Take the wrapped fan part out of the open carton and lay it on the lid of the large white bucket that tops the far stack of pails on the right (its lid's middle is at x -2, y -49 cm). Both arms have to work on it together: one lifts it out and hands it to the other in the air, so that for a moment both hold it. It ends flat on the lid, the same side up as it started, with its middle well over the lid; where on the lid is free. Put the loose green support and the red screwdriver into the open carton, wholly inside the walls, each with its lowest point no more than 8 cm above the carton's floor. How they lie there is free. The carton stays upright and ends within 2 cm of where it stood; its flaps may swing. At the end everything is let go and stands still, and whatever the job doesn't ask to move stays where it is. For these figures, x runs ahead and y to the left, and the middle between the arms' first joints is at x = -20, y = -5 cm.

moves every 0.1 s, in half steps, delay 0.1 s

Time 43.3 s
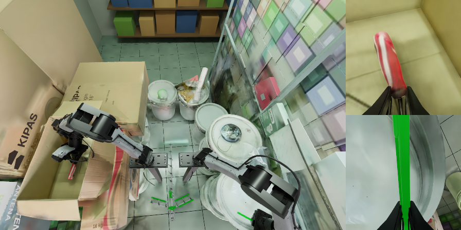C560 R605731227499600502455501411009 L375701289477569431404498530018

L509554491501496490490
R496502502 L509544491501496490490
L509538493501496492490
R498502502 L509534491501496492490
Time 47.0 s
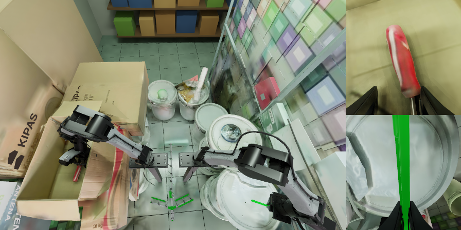C560 R618704247501600500472500404009 L382707288490572431404513527048

R569426636495470484492 L454296520532520521500
R555434643495468484492 L471316536549538510500
R544442652497468484492 L484332551560556501500
R529450659499466484492 L498344574558576499500
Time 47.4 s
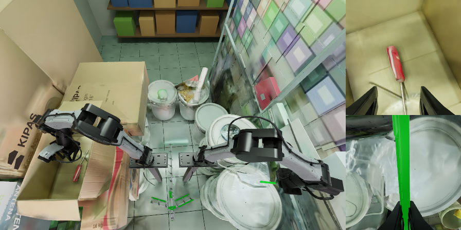C560 R628693272509600497493498400009 L378681291484583447407504535048

R515460662501466488492 L507350589556588504500
R501468663505466488492 L520358604547598510500
R491474664507466491492 L527364611541602513500
R479474665511464491492 L535376617533606519500
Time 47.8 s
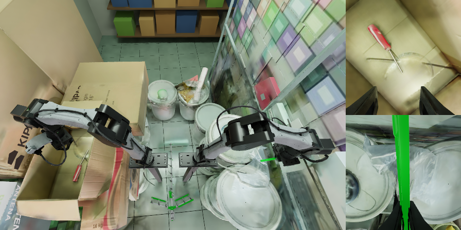C560 R629685303517599501520498402009 L380662305473596487430490571048

R473474666515464491492 L542386624526610522500
R463476666519462491492 L554398633520612524500
R455478667521462494492 L559406635518612526500
R437478663524460498492 L568420634514612527500
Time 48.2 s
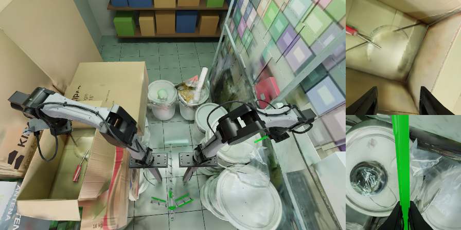C560 R624681326520597510540501408009 L386653321471595513468478592048

R425478659526460502492 L574430632512612527500
R413478654526458504492 L586442633510610527500
R408478653528458506492 L594450634512610527500
R394478644527456510492 L610456631516606525500
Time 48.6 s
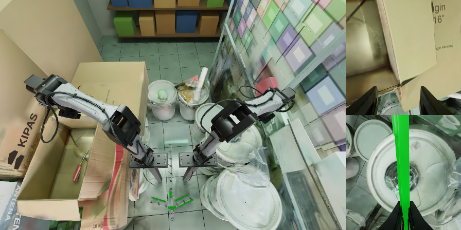C560 R610678355515595526565511424009 L398650345482592535528470591048

R383478633527456514492 L622464628520604524500
R372474624527456516492 L639472617523600518500
R364470622527456518492 L652478608523594512500
R357468611526454520492 L661480595526588506500
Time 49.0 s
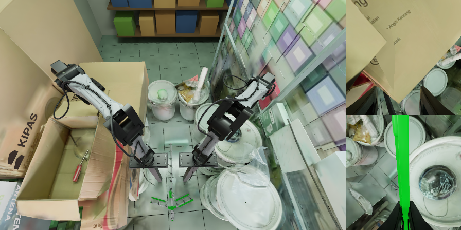C560 R592675372503593537579521443009 L415650364498588547566466567048

R353466605526454522492 L668480584528584502500
R346460590526454526492 L673480568528578496500
R339454581526452528492 L678480556527576492500
R334450575526452528492 L683480541525570486505
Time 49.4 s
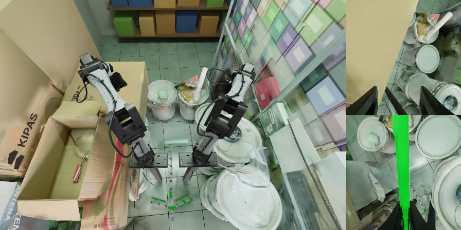C560 R564673387479588543589536471009 L444653380527582550586456526048

R332444573526450530492 L686480527526568482505
R329442553524450532492 L688482505520562478500
R327442534519450536492 L687480489518560475500
R324448518515448537492 L664474479516552475500
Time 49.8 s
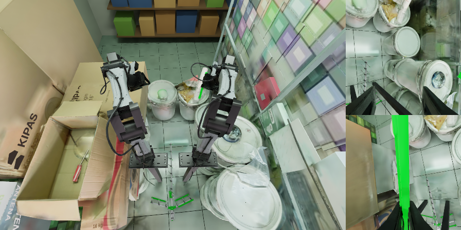C560 R537667394456580541587549500009 L473657384553574540582444494053

R323444510513448539492 L642472475514544477500
R341448507511454537492 L602470476513532483500
R361456507507460533492 L576468480513522487500
R401470510504470526492 L545466484513514493500
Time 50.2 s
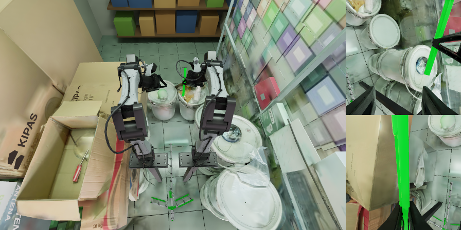C560 R514661393437570532577559522009 L489658382567568531574436480053

R429480512502480520492 L529466486510508495500
R459486515501488516492 L519466487510506499500
R475490516501494512492 L517468487510506499500
R483492517501496510492 L517468487512504501500
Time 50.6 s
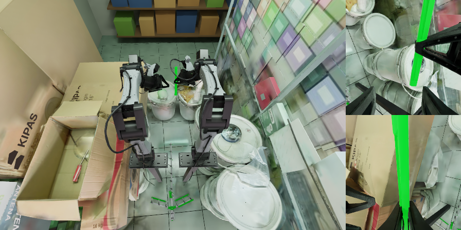C560 R505658392429565527570565530009 L492657382570566529572434478053

R485494517501496508492 L517470487512504501500
R487496515499496508492 L513474489510504501500
R487496515500496506492 L506484494
R489496513500496506492 L502496500
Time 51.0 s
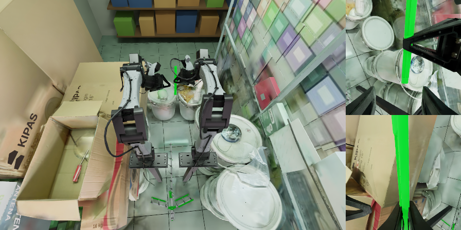C560 R504658393428564526569566530009 L494654380570564531571435474053

R491496507
R496496504
hold
hold
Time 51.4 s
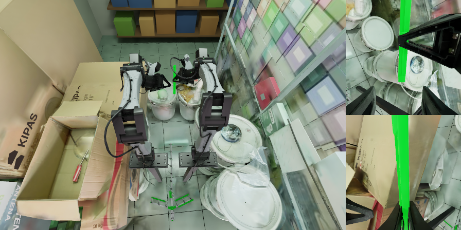C560 R503657394426562525567567531009 L494654380570564531571435474053

hold
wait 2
L517512507
L535526515
L549546516496498500492
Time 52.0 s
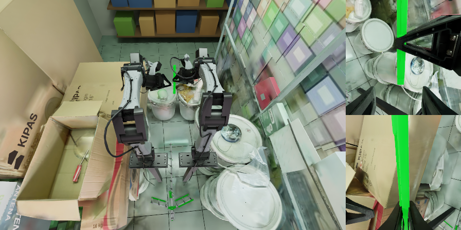C560 R503657394426562525567567531009 L496654382571563532571436470053

L551562514488494501492
L541558511486492503493
L531554511484490503500
L515550509484490503500
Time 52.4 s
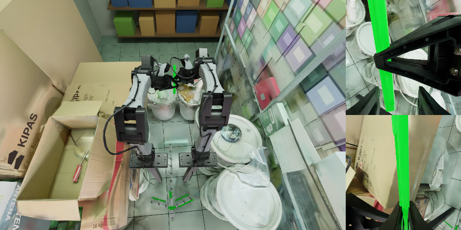C560 R503657394426562525567567531009 L506658385572561532569436466042

L505548508484490503500
L504542506486492503500
L500536506490494503500
L498532506490494503500
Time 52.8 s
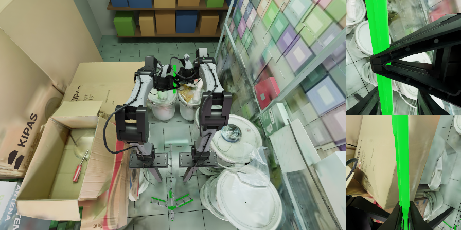C560 R503658395426563526568567531009 L508661385572562532570435469042

L496530504492494503500
L496530504492496503500
L496528504492496503500
L496524504492496503500
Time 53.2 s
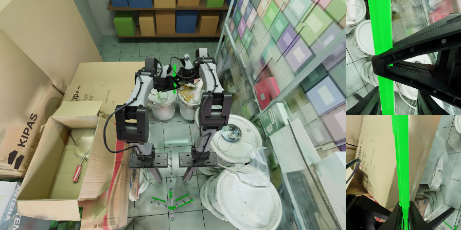C560 R503657395426562526567567532009 L508662385571562532570435470042

L496516502494496504500
L498510500
L498504500
hold
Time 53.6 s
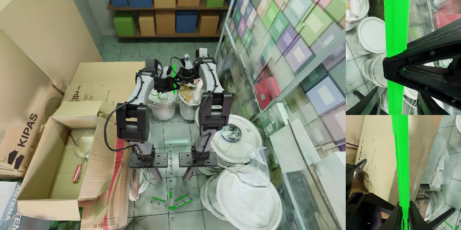C560 R503657395426562525567567532009 L507664386570565531572435473042

hold
L500500500500500500460
L500500500500500500460
L500500500500500500484
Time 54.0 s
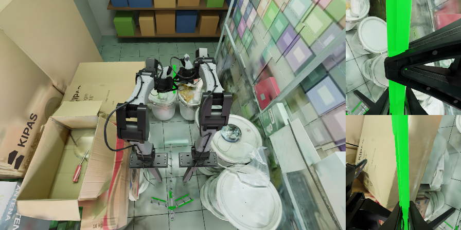C560 R503657395426562525567567532009 L507665386570565531572436473014

L500498500498500498489
L500498500498500498489
L500498500498500498489
hold
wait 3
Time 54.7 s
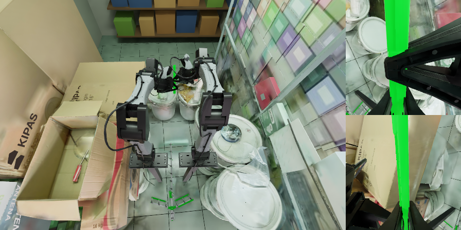C560 R503657395426562525567567531009 L507665386570565531572436472012

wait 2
L502496500
L502496500
L502496500
L500496500
hold
L500496502
L502496502
R500498500502500500540 L502496502
R500498500502500500540 L500496502
R502498500500500500527 L500496504
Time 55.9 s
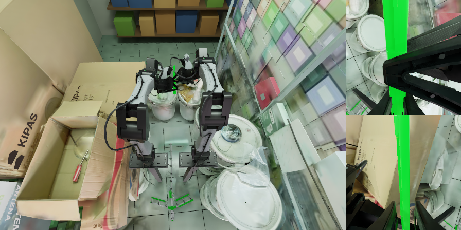C560 R503658395426562525567567531035 L507665385570565530571434475012

L500494504508502503490
R512488495 L481488507510498505490
R523480492 L461484509509494507490
R547454484 L412472517511482515490
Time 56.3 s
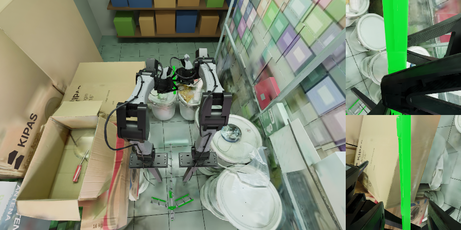C560 R503658394426563524567568530049 L507665385570565529571434477012

R570430483508498501500 L369458530516472521490
R577416494518498499500 L339450529518466530490
R572422498520498500500 L328450520517464535490
R552444500518496499500 L325450502515464537490
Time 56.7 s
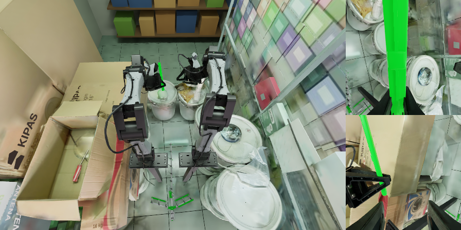C560 R513650388426564522568569526049 L487661389559569541578439490012

R538462505516496499500 L322454488511464539490
R521482510510496501500 L324454468505464541490
R515492511506496500500 L327452456503462540490
R513496513 L330454440499462540490
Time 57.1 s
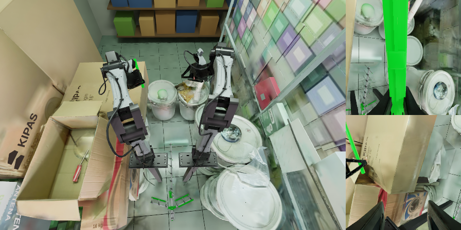C560 R517643387426563524567567531049 L458654387538576552586450509012

R513500515 L333458428493460540490
R511500515 L338458415489458539490
R511500515 L343462405485456537490
R509502511 L350470394479452534490
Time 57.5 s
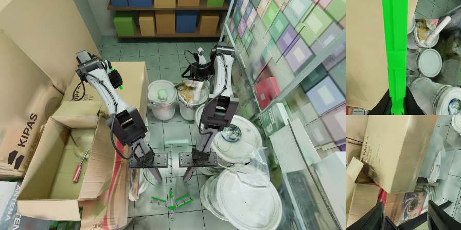C560 R518643387426563524567567532049 L432647376514582555587463534012

R506500506 L353476386476450530490
L357488378472442526490
L358496372468438520490
L366520367465430509490
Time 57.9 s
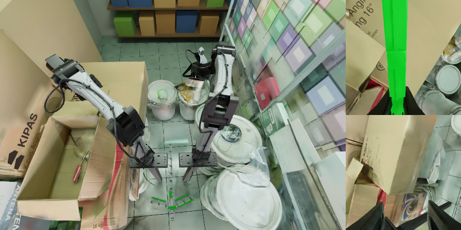C560 R519643389426562525567567532049 L406641356485588545573479565012

L370538363466424503490
L394580369465422489490
L412606375466422479490
L440638391468428469490
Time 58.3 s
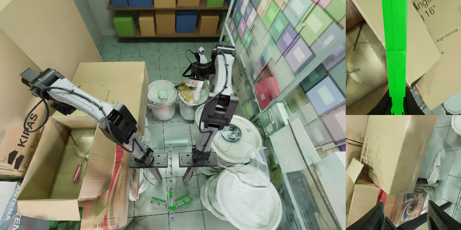C560 R519643389426562525567567532049 L390648340476593527547487588012

L466666401469432459490
L497676417471440456490
L518672427475448458490
L525664444478462468490
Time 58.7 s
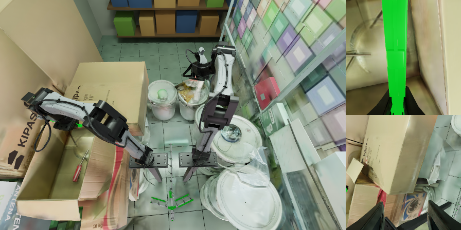C560 R519643389426562525567567532049 L384672327490599510514491599012

L522658456484472479490
L519648465485484487490
L520642470487490489490
L522612470487494491490
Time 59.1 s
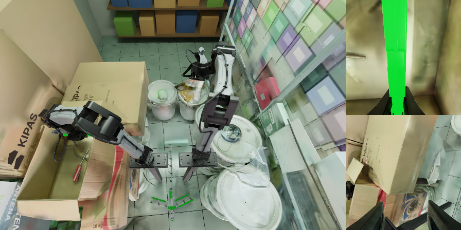C560 R519643389426562525567567532049 L384697325498600506500494600012

L524588470489496491490
L520560472489498493490
L516544473488498495490
L516532473488498495490
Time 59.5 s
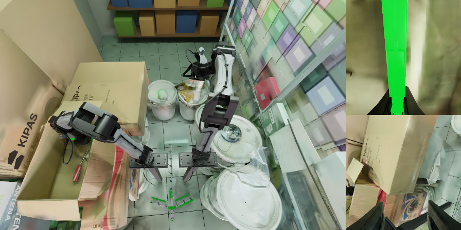C560 R519643389426562525567567532049 L385708324500600506499494600012

L518524473488498495490
L518522473488498495490
L516522473488498495490
L516522473488498495490
L516522473490498495490
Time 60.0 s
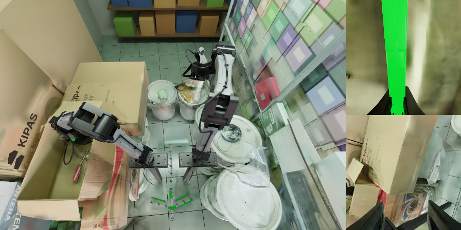C560 R519643389426562525567567532049 L385709324500600505498495600012

L514516477492500495490
L507510485494500498490
L503504492
L502502498
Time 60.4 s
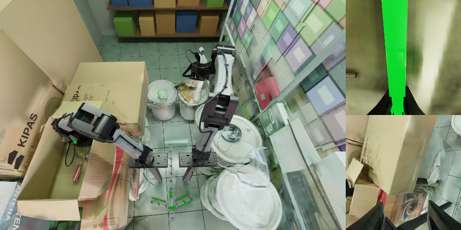C560 R519643389426562525567567532049 L387712321502600501497499600012

hold
hold
hold
L500500502500500500531
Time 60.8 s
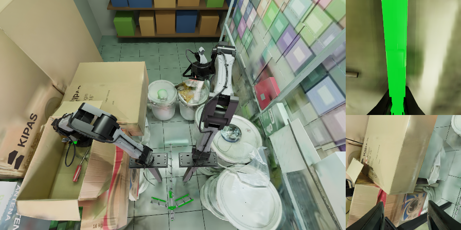C560 R519643389426562525567567532049 L387712321502600500497500600012

L500498502500500500531
L500498502500500500521
L500496502
L500480502
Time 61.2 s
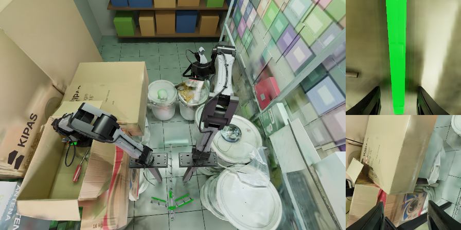C560 R519643389426562525567567532049 L387712321502600500497500600042

L500464502
L494418502
L481372507503500508500
L465334511508500525500
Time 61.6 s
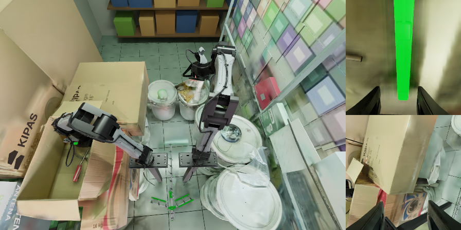C560 R519643389426562525567567532049 L391708319510599498497502600042

L463312511511500537500
L469306510514500547500
L475310508516498553500
L481334507516498549500
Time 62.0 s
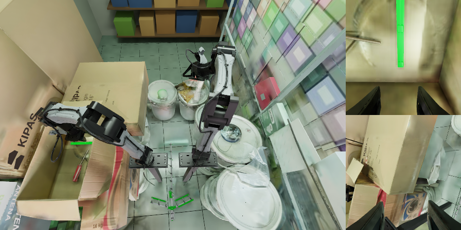C560 R519643389426562525567567532049 L388684321497600502497498600042

L488352505514498545500
L492388503511498533500
L496414502508498525500
L498438502507498519500
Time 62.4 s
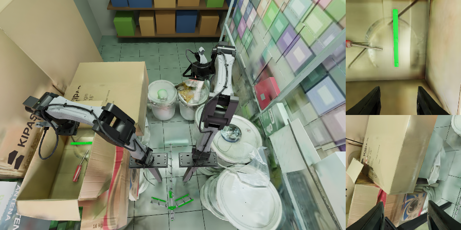C560 R519643389426562525567567532049 L386666321479598507498492600042

L500450502505498514500
L500454502505498512500
L500454502505498512500
L500454502505498512500
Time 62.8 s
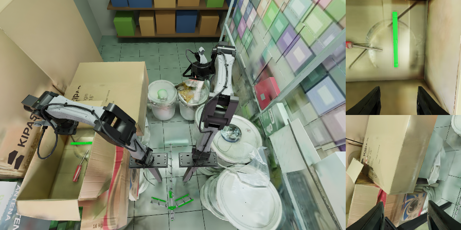C560 R519643389426562525567567532049 L386665321478597508498492600042

L500456502505498512500
L500462502505498512500
L500476500503498508500
L500490500
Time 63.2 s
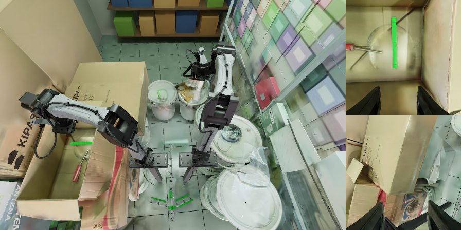C560 R519643389426562525567567532049 L386660321473596509498490599042

hold
hold
hold
hold
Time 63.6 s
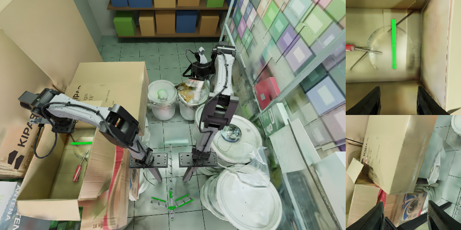C560 R519643389426562525567567532049 L386659321472595509498490599042

hold
hold
hold
hold
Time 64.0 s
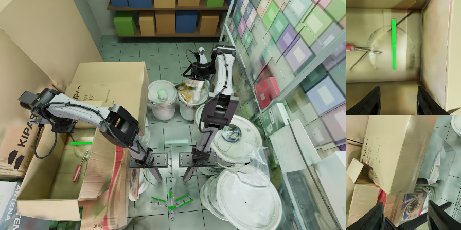C560 R519643389426562525567567532049 L386659321472595509498490599042

hold
hold
hold
hold
